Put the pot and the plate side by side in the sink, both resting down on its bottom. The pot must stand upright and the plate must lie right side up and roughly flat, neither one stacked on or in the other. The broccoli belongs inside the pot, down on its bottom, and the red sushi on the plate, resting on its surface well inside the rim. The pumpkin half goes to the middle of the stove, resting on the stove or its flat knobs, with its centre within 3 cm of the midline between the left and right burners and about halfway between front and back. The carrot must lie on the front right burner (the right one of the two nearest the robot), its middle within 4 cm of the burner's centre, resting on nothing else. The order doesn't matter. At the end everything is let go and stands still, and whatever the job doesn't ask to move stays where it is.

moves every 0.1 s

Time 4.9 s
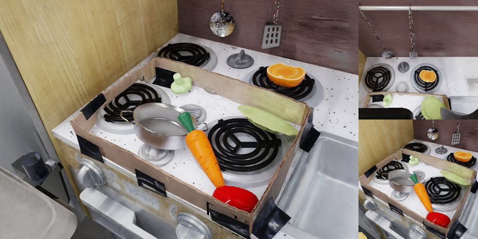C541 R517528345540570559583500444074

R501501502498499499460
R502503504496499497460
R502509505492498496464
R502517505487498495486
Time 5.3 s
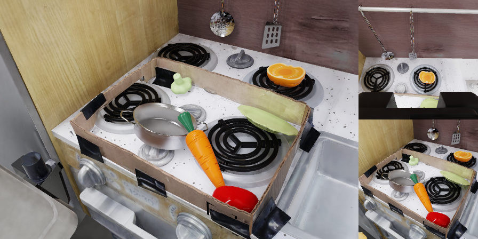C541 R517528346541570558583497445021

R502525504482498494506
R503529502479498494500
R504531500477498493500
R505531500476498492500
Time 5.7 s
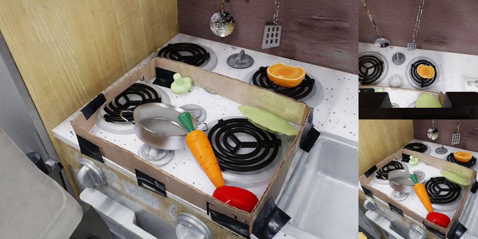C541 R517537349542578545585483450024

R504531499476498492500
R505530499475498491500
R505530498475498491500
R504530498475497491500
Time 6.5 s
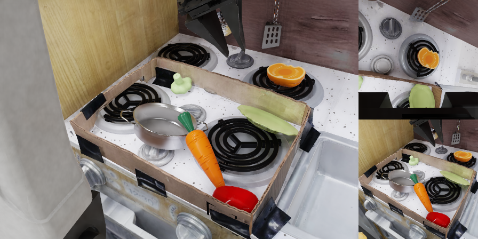C541 R517556351551586508583453471024

R503519498482497493500
R503515497485497494500
R502513496487498495500
R501512495488498496500
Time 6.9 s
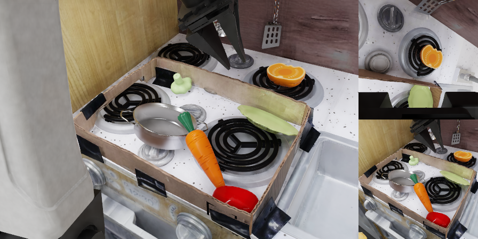C541 R518560351555584499582447478024

R500512495488498497500
R499512495488498498500
R499512496488498498500
R499511497490498498500
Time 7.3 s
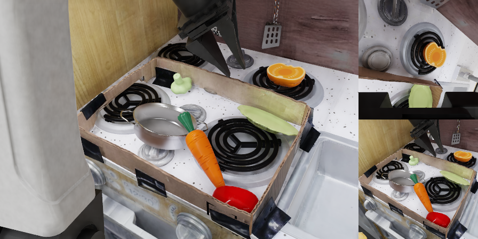C541 R518563350556582491581443485024

R499508497493498498500
R499505497494499499500
R499504497495499499500
R499505497496499500500
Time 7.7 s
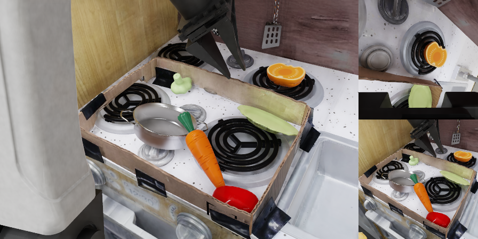C541 R518564350557582490580442486024

R499506497496499500500
R499505497496499500500
R499504498497499500500
R499502498
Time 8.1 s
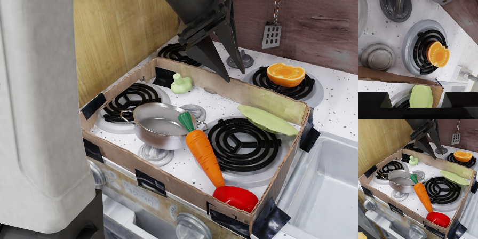C541 R517565350557581488580442488024

hold
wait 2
R501510494498500500500
R502518490496500501500
R502524487496500501500
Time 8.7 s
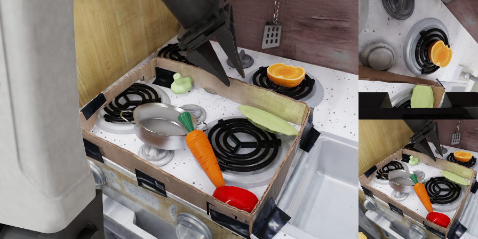C541 R517567349557581487580441490024

R502520488496501501500
R503517488498501500500
R504514490501501500500
R504511490
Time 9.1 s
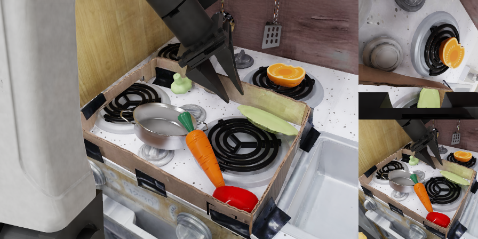C541 R517572347557581486581441492024

R506506490
R508503493
R508502493503501500500
R509502494503501500500
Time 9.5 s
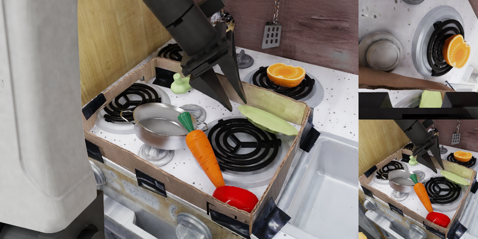C541 R518576345557581485581441493024

R509501494503501500500
R509500496503501499500
R507498496503501500500
R505497497503502500500
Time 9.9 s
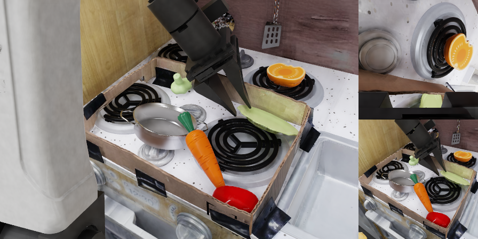C541 R520577344557581486581441493024

R504496497503502500500
R503496498503502500500
R503496498503502500500
R503496498503502500500
R503496498503502500500
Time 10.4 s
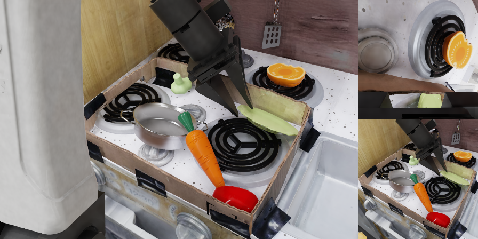C541 R520577344557581485581441492024

R501497500503501500500
R500498501
hold
hold
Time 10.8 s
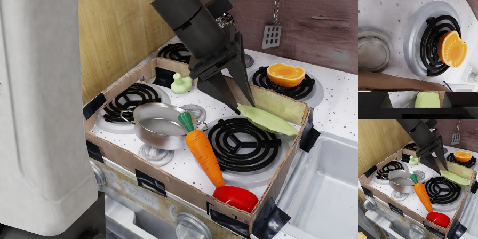C541 R521576344558581487580441490024

hold
hold
hold
R500499501501500500476
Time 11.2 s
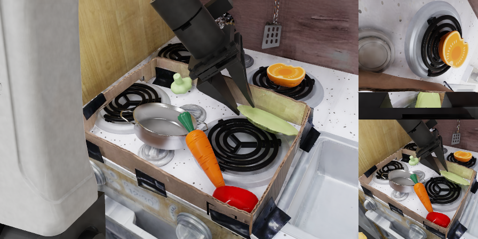C541 R521576344557581487581442490017

R500498501501500499476
R500497500501500499490
R500497499
R501495499
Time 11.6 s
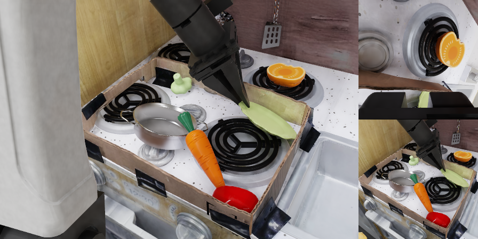C541 R521575344558581488580441489004

R501493500501500499500
R500488502
R498484504502499499496
R495478506503499499497
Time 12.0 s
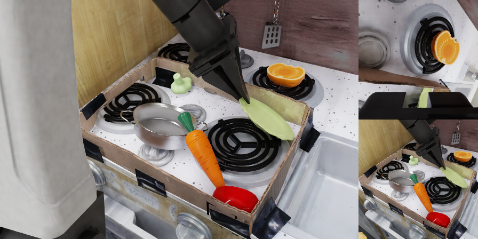C541 R521572343558581489580441489003

R492472510504500499497
R490457507501500500497
R488446505498500500497
R491459507
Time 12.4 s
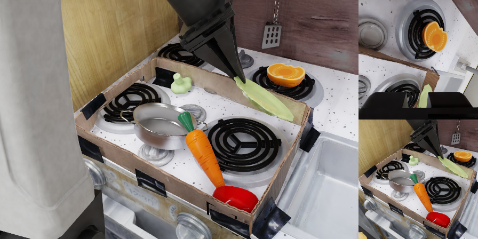C541 R518562341556581484581442492003

R496477511504500498497
R498492508503500499497
R498496505
R498496505
R498496505
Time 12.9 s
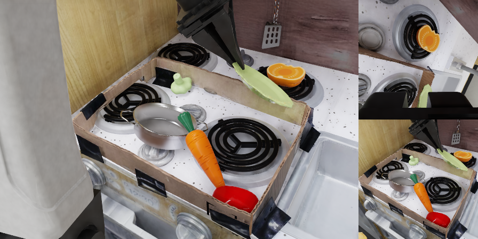C541 R518557343557581486581442490003

R498496506
R499498504
R500500502
hold
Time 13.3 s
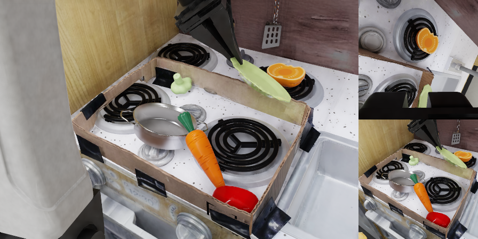C541 R517556344557581488580442489003

hold
R506501490499500499497
R512501479498501499497
R520504467499501498497
R528504460500501497497
R525503465
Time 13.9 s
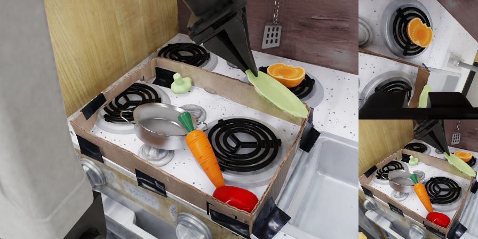C541 R521557338558581489579441485003

R524503465499499498497
R526506465500499498497
R528506460500499498497
R529506459500498498497
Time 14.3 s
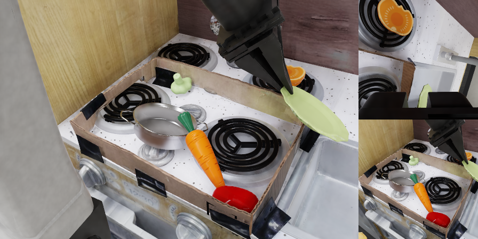C541 R532558327562578491576438479003

R528507461501497499497
R526507462501497499497
R526507463501497499497
R526507463502497499497
